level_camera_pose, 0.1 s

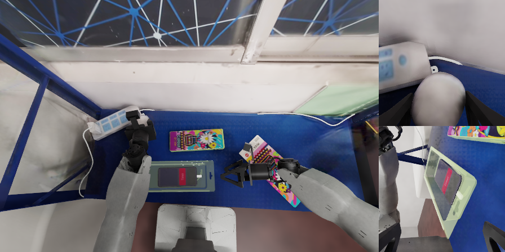R 104 695 29, -95 31 -3, 29 92 28, 89. L -226 707 233, -16 62 77, 98 0 20, 56. Camera 776, -4 96 29, 100 4 0
R526674257405531497529592528089 L444677308484562577598500520056

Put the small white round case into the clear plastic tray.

R526673260405531498528587540090 L446675303495563577600500507015
